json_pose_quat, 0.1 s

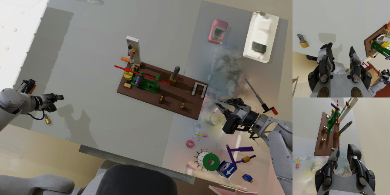R 465 -239 258, 36 86 -35, 78 -7 62, 24. L 308 456 117, 30 -25 -92, 73 -56 39, 50. Camera 242 4 1031, 21 6 -98, 26 -97 0
{"right": {"position": [0.465, -0.239, 0.258], "rotation": [0.127, -0.479, -0.669, -0.554], "gripper": 0.024}, "left": {"position": [0.308, 0.456, 0.117], "rotation": [0.184, 0.878, 0.434, 0.082], "gripper": 0.050}}

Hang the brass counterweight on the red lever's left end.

{"right": {"position": [0.466, -0.267, 0.261], "rotation": [0.129, -0.508, -0.632, -0.571], "gripper": 0.025}, "left": {"position": [0.294, 0.470, 0.113], "rotation": [0.156, 0.893, 0.420, 0.049]}}
